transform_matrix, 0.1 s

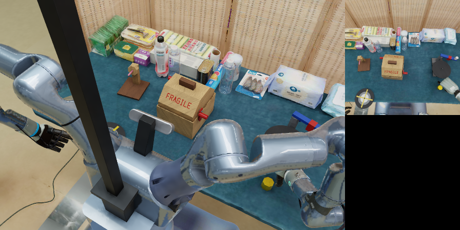R 290 -346 67, -12 13 -98, 75 66 -1, 51, tips -21 90 125, -36 130 142, -40 79 99, -55 78 85, -68 79 71. L 110 372 45, 50 -85 -14, 30 32 -90, 41, tips -5 94 123, 12 125 148, 17 79 86, 33 80 75, 51 81 70. Camera -310 -278 963, 58 31 -76, 47 -88 0
right matrix: -0.645 0.754 -0.121 0.290 0.743 0.657 0.131 -0.346 0.179 -0.005 -0.984 0.067; gripper: 0.051; thumb: -0.021 0.090 0.125; index: -0.036 0.130 0.142; middle: -0.040 0.079 0.099; ring: -0.055 0.078 0.085; little: -0.068 0.079 0.071
left matrix: -0.811 0.300 0.502 0.110 -0.410 0.321 -0.854 0.372 -0.417 -0.898 -0.137 0.045; gripper: 0.041; thumb: -0.005 0.094 0.123; index: 0.012 0.125 0.148; middle: 0.017 0.079 0.086; ring: 0.033 0.080 0.075; little: 0.051 0.081 0.070

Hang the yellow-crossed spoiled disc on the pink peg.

right matrix: -0.645 0.754 -0.122 0.290 0.743 0.657 0.131 -0.346 0.179 -0.006 -0.984 0.067; gripper: 0.058; thumb: -0.021 0.091 0.125; index: -0.036 0.129 0.142; middle: -0.040 0.079 0.098
left matrix: -0.771 0.175 0.613 0.090 -0.580 0.207 -0.788 0.369 -0.265 -0.963 -0.058 0.026; gripper: 0.032; thumb: -0.005 0.095 0.121; index: 0.012 0.121 0.147
